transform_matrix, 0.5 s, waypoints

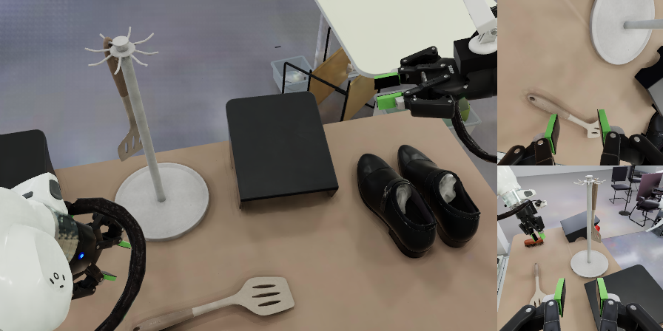R 482 -232 378, 27 91 -31, 96 -29 0, 42. L 403 221 174, 28 -32 -90, 71 -57 42, 50. Camera -10 93 857, 63 -14 -76, -22 -97 0
right matrix: 0.092 0.958 0.272 0.482 0.294 -0.287 0.912 -0.232 0.951 -0.004 -0.308 0.378; gripper: 0.042
left matrix: 0.649 0.706 0.285 0.403 0.758 -0.569 -0.318 0.221 -0.063 0.422 -0.904 0.174; gripper: 0.050

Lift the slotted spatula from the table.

right matrix: 0.087 0.960 0.267 0.472 0.298 -0.281 0.912 -0.263 0.951 0.000 -0.310 0.374
left matrix: 0.414 0.892 0.183 0.381 0.901 -0.373 -0.219 0.210 -0.127 0.256 -0.958 0.149
